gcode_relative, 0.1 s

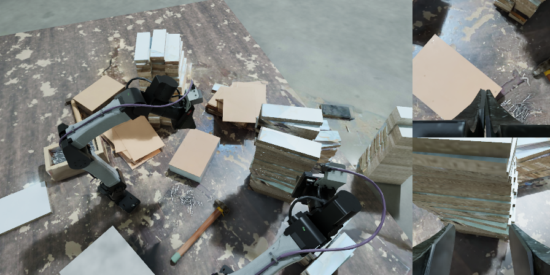R 307 -307 374, 86 44 -24, 43 -90 -9, 50. L 294 116 344, 60 -55 -58, -65 -76 6, 0. Camera -178 -267 1103, 48 33 -81, 58 -82 1

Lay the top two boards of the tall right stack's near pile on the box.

T1 G91 G1 X6.7 Y-12.9 Z3.5 A0.6 B-0.9 C-0.4 S17.5
T2 G91 G1 X-0.4 Y-13.4 Z8.9 A-2.6 B-2.3 C-4.6 S12.8
